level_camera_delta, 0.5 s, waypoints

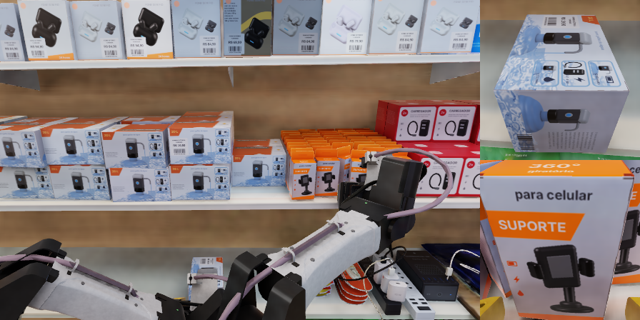R 278 253 647, 11 13 99, 99 2 -11, 67. L -83 503 596, -6 26 96, 100 1 6, 93. Camera 577, 0 26 96, 100 0 0

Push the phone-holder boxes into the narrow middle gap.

R498495512501500499499 L500500500500500500501
